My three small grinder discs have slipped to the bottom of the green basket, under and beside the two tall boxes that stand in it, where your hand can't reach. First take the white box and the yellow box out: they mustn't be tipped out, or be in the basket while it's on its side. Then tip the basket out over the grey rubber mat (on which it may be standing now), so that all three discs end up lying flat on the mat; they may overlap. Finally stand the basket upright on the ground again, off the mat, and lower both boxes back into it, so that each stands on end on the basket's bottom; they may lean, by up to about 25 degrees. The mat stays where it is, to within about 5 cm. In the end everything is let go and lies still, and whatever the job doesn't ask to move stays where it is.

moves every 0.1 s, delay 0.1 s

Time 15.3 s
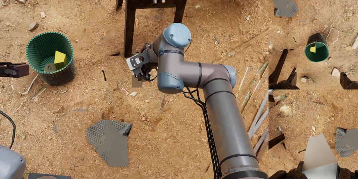C573 R523732333471596501491499400060 L425661312502588547400500505088

R557538406
R551541402
R541542405
R531540413499500501490
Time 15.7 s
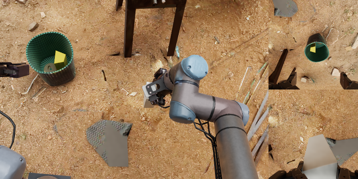C573 R535739314472596501491498400060 L425661312502588547400500505088

R522536425
R515530439
R509522456
R505514472
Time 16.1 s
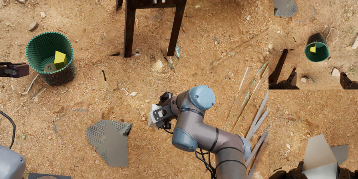C573 R541748295471596500491498400060 L425661312502588547400500505088

R503508484
R501504492
R501501496
hold
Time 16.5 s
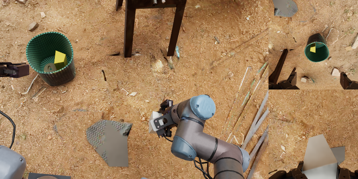C573 R542751290471596500491497400060 L425661312502588547400500505088

hold
hold
hold
hold
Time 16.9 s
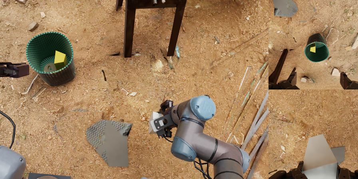C573 R542751289471596500491497400060 L425661312502588547400500505088

hold
L501501502
L503504507499503501500
L506509514498506502500
L509516524496510504500
L512523534495514505500
L514531544494519506500
L516540553493523507500
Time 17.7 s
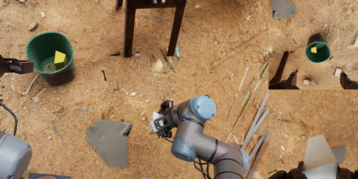C573 R542751289471596500491497400060 L427664317503590544401497512088

L517550560492526507500
L516560565491529507500
L515570569491532507500
L512579570491534506500
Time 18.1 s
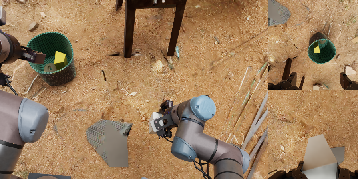C573 R542751289471596500491497400060 L432677332506593536407492536088

L509588570491536506500
L506596568492537504500
L502602564493537503500
L499607558493537502500
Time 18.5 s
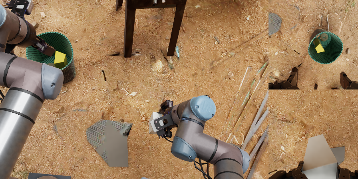C573 R542751289471596500491497400060 L434695347510596528420492559088

L496610552494536501500
L494610545495535499500
L492608537496533498500
L490604530497531497500
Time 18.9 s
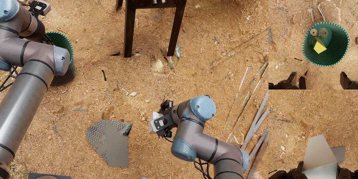C573 R542751289471596500491498400060 L434721360516597518441495581088

L490597523498528497500
L490588517499525497500
L491576512499521497500
L492561508500517497500
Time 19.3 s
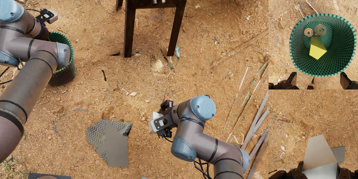C573 R542751289471596500491498400060 L432747367523597511464498593088

L494544506500512498500
L496528504500508499500
L497516502500504499500
L498508501
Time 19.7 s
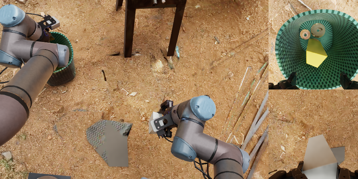C573 R542751289471596500491498400060 L431757368525596508473498596088

L499504501
L499502501
hold
hold
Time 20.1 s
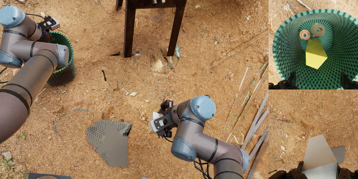C573 R542751289471596500491498400060 L431758368526596508474499597088

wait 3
R500506500500499501490 L500506500500500500491
R500512500 L500511499500500500491
R500518500500500503490 L500517499500499500491
R500522500499500504490 L500521498
R499524500499500504490 L499524497
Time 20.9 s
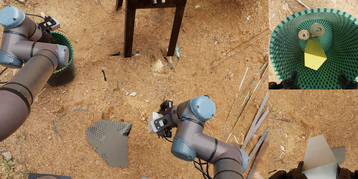C573 R542754290469595500492497400060 L431761368526596509474498597078

R499525500499500504490 L499525497
R499526499499500504490 L499525497
R500525499499500504490 L499525497499499500500
R500525499499500503490 L499524498
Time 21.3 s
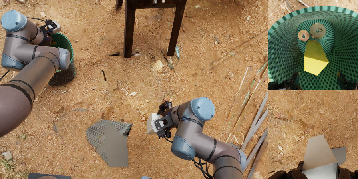C573 R542759290467594500492497400060 L430766368526596509473498596078

R500525499 L499524498
R500525500 L499523498
R500525500 L499523498
R500525500 L499523498
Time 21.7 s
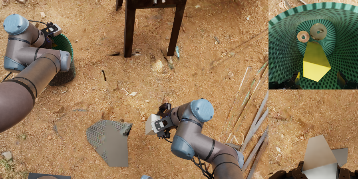C573 R542765290465594499492496400060 L430771368526596508473499596078

R500525499 L499522498
R500525499 L499521498
R500526499 L499521498
R500526499 L499520498
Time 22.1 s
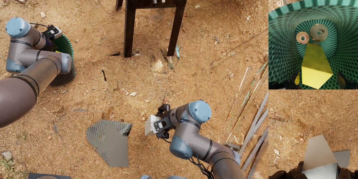C573 R542771290465594499492496400060 L430777368526596508473499596078

R499526500 L499520498
R499525500 L499520498
R499525500 L499514498
R499525499 L500509498
